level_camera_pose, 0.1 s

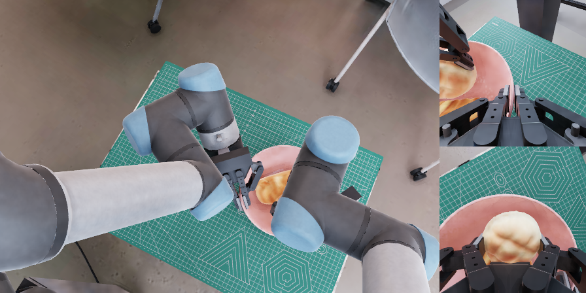R 157 854 174, -4 99 -15, -82 -12 -56, 64. L 47 860 187, 28 75 -60, -95 16 -25, 6. Camera 951, 0 94 34, 100 0 0
R539714293496599485418488444064 L512715297528575440405516475006

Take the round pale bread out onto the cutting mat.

R537701287489599498424490436024 L512715297528575440404516475000
